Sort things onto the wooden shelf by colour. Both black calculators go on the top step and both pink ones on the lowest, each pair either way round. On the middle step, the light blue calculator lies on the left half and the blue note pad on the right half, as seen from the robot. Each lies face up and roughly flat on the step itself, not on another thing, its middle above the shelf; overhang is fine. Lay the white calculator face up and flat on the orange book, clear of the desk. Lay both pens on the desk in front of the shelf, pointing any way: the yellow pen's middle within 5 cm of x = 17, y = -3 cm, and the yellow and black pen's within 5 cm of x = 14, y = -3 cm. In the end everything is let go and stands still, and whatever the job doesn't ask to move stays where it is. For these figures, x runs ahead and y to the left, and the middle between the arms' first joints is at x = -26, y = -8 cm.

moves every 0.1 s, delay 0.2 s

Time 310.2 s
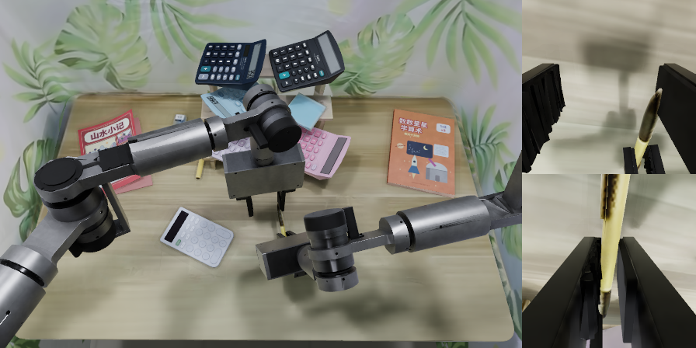C563 R513686306486589544403497474010e589606296 L503685323504599485599498516056e439605298

R501502496 L497500504
R501502496 L497499504
R501502496 L498499504
R502502496 L498500505
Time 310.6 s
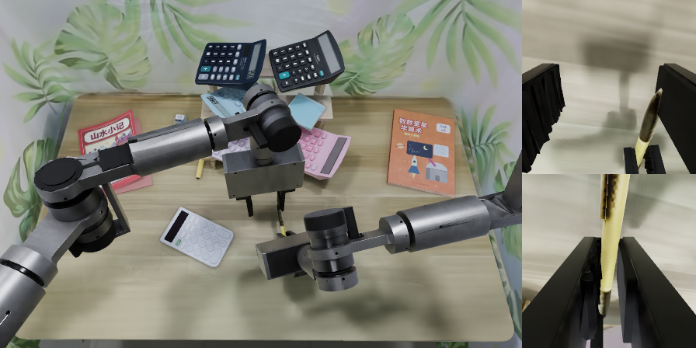C563 R513686306486589544403497475010e589606296 L503685323504599485599498516056e439605298

R502501496 L497500505
R501501496 L497500504
R501502495 L497500504
R501502495 L497499504
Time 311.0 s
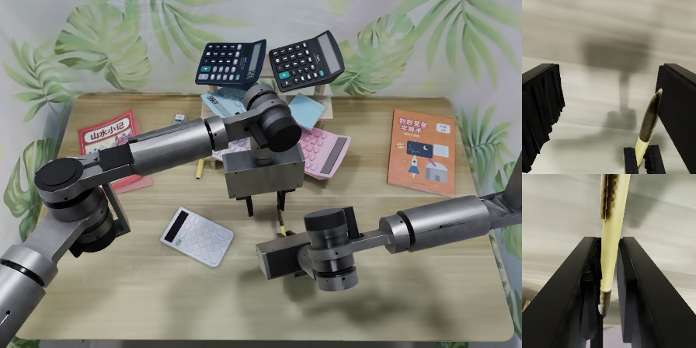C563 R513686306486589544403497474010e589606296 L503685323504599485599498516056e439605298

R501502496 L498499505
R502502496 L498500505
R502502496 L497500504
R501502496 L497500504
